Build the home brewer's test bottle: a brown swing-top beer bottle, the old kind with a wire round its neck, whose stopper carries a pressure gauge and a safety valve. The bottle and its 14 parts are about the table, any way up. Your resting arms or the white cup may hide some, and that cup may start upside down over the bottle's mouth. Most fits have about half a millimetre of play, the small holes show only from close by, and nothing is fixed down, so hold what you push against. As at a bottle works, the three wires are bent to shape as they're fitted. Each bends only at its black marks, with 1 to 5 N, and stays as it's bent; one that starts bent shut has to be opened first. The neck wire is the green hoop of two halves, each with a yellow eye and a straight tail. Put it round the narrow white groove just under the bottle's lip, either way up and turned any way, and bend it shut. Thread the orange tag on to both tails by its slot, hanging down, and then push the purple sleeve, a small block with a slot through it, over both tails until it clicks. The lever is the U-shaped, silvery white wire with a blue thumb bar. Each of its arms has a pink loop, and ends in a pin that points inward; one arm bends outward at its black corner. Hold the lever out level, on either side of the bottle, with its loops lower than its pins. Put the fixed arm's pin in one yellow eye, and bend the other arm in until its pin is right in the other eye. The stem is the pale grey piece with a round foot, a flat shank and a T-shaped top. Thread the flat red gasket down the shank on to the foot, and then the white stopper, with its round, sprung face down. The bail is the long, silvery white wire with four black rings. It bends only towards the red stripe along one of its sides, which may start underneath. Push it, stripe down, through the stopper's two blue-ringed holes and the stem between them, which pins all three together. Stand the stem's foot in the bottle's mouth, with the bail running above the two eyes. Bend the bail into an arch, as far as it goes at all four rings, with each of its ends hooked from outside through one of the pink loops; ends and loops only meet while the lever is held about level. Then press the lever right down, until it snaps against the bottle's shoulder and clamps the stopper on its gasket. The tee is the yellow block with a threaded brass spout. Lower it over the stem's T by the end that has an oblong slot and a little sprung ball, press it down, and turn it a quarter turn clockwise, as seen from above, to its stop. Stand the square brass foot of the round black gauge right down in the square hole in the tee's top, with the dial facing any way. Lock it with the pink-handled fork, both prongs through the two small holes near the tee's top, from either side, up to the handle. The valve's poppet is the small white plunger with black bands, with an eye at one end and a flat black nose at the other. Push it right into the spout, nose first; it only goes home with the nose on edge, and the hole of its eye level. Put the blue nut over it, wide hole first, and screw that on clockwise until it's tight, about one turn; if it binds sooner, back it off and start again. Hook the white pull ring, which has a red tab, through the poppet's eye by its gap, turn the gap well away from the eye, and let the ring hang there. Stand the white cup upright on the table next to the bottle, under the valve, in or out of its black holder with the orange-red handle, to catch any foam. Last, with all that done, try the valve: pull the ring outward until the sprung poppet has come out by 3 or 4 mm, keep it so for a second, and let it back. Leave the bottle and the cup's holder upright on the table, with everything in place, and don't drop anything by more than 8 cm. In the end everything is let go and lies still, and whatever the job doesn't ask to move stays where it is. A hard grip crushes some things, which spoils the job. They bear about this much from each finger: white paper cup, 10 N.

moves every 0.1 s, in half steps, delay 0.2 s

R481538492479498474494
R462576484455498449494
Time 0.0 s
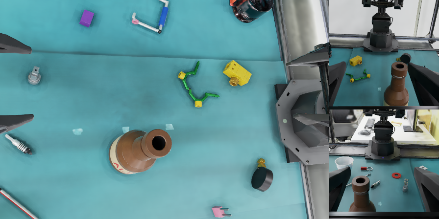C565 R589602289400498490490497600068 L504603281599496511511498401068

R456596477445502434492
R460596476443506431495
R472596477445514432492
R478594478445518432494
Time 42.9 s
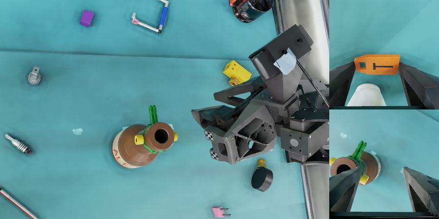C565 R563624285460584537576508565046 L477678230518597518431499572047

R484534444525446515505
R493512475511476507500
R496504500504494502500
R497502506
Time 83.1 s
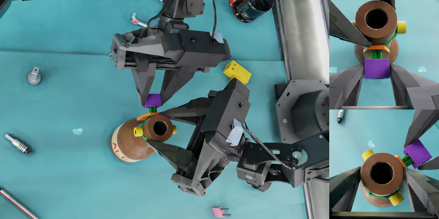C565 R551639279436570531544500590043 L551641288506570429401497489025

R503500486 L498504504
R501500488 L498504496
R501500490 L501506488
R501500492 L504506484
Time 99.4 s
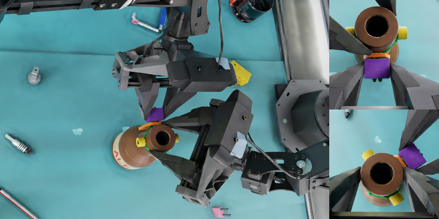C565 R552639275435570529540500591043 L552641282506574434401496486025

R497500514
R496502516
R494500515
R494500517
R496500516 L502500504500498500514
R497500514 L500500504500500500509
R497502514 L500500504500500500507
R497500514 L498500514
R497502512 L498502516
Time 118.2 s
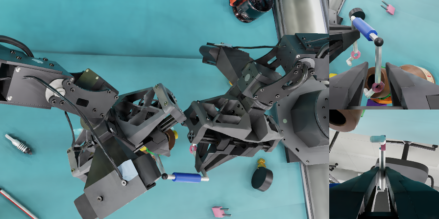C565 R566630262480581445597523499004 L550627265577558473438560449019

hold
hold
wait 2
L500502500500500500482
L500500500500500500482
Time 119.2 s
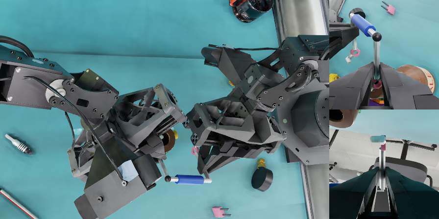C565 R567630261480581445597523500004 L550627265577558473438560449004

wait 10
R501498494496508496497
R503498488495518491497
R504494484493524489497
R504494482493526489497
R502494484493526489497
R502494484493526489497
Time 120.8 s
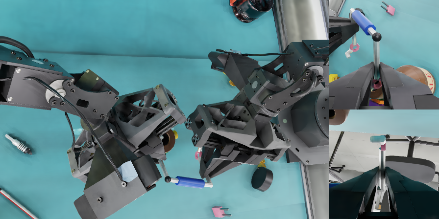C565 R567629259479581445598519490004 L550627264577558473438560450004

R502494484493524489497
R502494486493526489497
R499496490497516494497
R499496492497516494497
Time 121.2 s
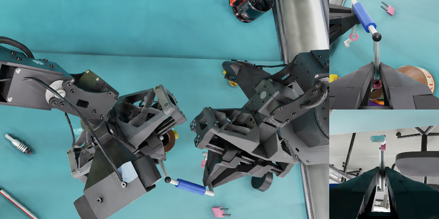C565 R568628256476580445596511473004 L550627264577558473438560450004

R499496490497520494497
R499496492497516494497
R499496492497518494497
R497494488495520491497
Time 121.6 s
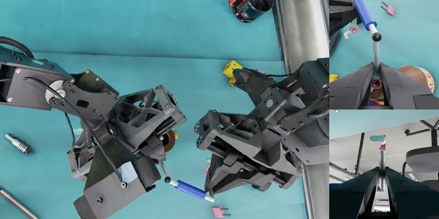C565 R568627254474580446593507465004 L550627264577558473438560450004

R497496492497516494497
R498498496498508496497
hold
hold
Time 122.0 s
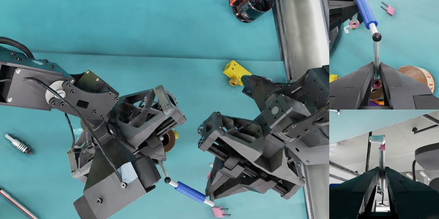C565 R568627253472580447590504457004 L550627264577558473438560450004

hold
hold
L500500502500500500515
L500500502500500500515
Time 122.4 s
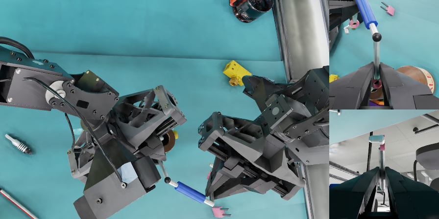C565 R568627253471580447590503456004 L550627264577558473438560450004

L500502500500500500511
hold
hold
hold
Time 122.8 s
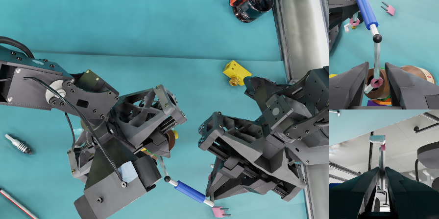C565 R568627253472580447589502455004 L550627264577558473438560449017

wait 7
L481490504498498502500
L465482508496496504500
L455498505486486515500
L454520499479476528500
L459548492474462537495
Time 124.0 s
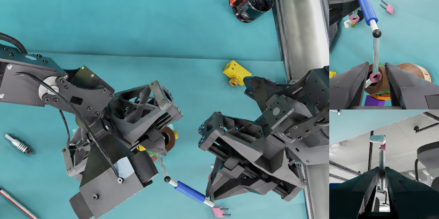C565 R568626252471580447589502455004 L547626265576559474438555444017

L463560486473454541495
L468560482476452538494
L471560487480450534500
R503520510522476498497 L477558493483448528500
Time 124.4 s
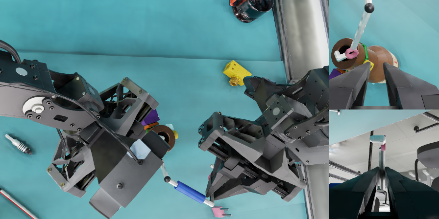C565 R568626252471580447589502455004 L542633265569570481447530420013

R508538519547452497497 L480554498485446523500
R509542531563438495497 L484546498488446517500
R506538541569436491497 L486540498489446511500
R496526556574440490497 L492532497490446503490
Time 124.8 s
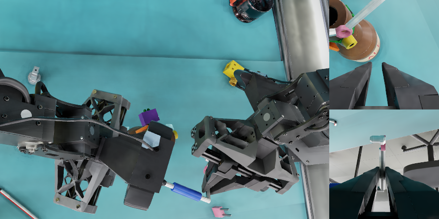C565 R568630255481588457596507473004 L539641265561579493479508403010

R491518565576442488497 L494528495490446499490
R491506547549464493497 L496518498498470500500
R496498522522486498497 L496510498504494500500
R497494508508496501497 L494506499
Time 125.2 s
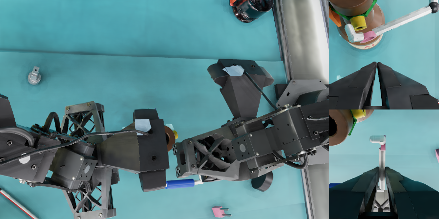C565 R568636264497600493599503512004 L538646265559580507516496401000

R500494504 L494506497
R500496502 L496504498
R500496500 L496504498
L494506497
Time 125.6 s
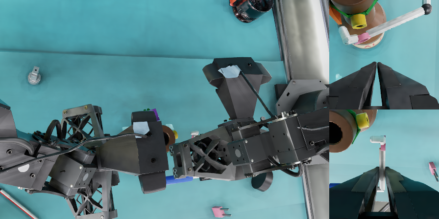C565 R567636266498600499599502515004 L538646265559580509518497402000

L496504496
hold
hold
hold
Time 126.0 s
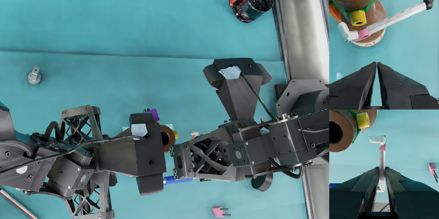C565 R567636266498600500599502516004 L538647265558581509517498401000

hold
R503514506500488500497
R505528511500476500497
R507528511500482498497
R507526513500486498497
R508528515500486498497
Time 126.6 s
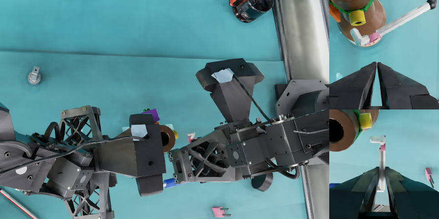C565 R568638266498600500597502525004 L538647265559581509517498401000

R508528515500486498497
R506520515500494498497
R505516513
R505518511500500498497
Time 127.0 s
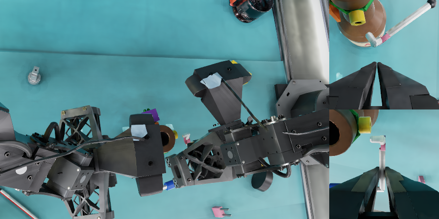C565 R568641267499600500594501535004 L537647265559581509517498401000

R503520510
R503522510
R503524512
R503522510
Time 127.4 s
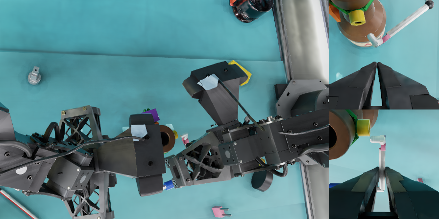C565 R569643267498600500593502536004 L537647265559581509517498401000

R505518511
R505516511
R503514510
R503514510
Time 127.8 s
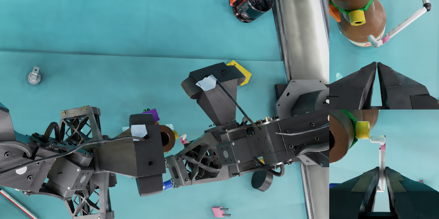C565 R569644267498600500593502536004 L537647265559581509517498401000

R503514510
R503508506
R502504504
hold
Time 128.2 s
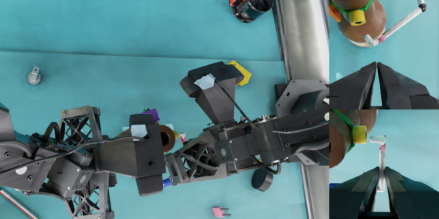C565 R569645268499600500593501536004 L537647265559581509517498401000

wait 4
R498500502500498500497
R496502502
R496502502
hold
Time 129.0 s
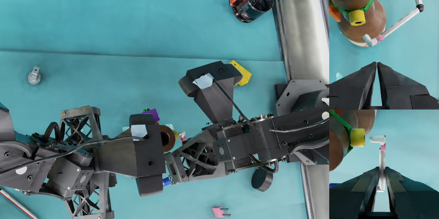C565 R569646268500600500593500536004 L537647265559581509517498401000

R496498500
hold
hold
hold
hold
hold
R498496500
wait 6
R500498498
R498496498
R498496496
hold
hold
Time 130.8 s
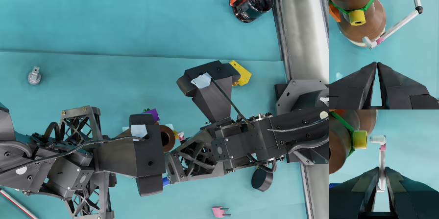C565 R568646268499600500593501536004 L537647265559581509517498401000

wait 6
R498500500
hold
R498500498
hold
R498500498
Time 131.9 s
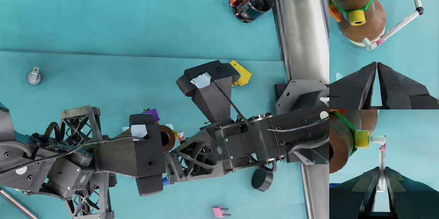C565 R568646268499600500593501536004 L537647265559581509517498401000

hold
R498502500
R496500498
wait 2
R498500500
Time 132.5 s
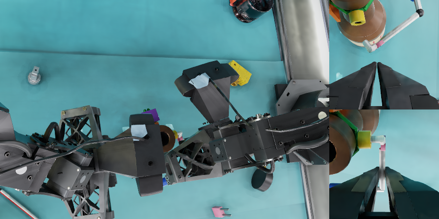C565 R567646268499600500593501536004 L537647265559581509517498401000

R498502500
R498500498
R496500498
R496500496
R494500497
R494500497
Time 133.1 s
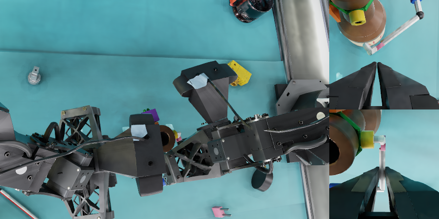C565 R567646268499600500593501536004 L537647265559581509517498401000

R496500498
hold
hold
hold
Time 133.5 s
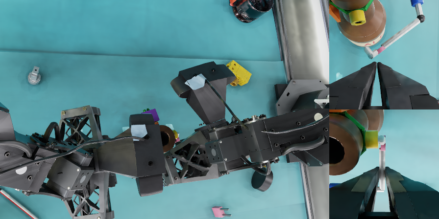C565 R566646268499600500593501536004 L537647265559581509517498401000

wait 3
L506500497500492500500
L515500494500484500500
L521500488502478502500
L526498487502478500500
L519496490502486500500
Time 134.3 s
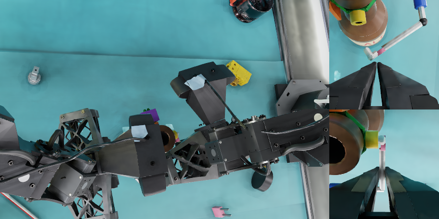C565 R566646268499600500593501536004 L538648264557581512524498403000

L519496494502488500500
L521494496502486498500
L517494496502490498500
L512494499
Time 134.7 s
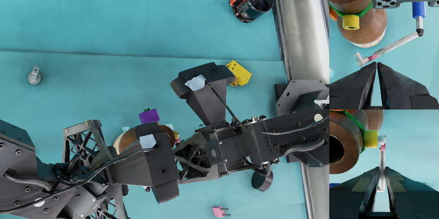C565 R566646267500600500593500536004 L541648262554582519534499406000

L512494503
L513492505
L513494509
L513492509
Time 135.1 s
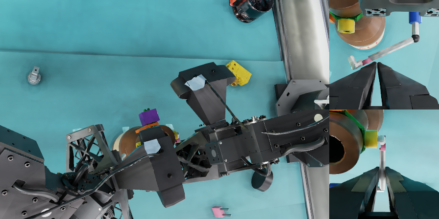C565 R566646267500600501593500536004 L542648262554582520537499407000

L515494512
L516492516
L516494518
L512494517
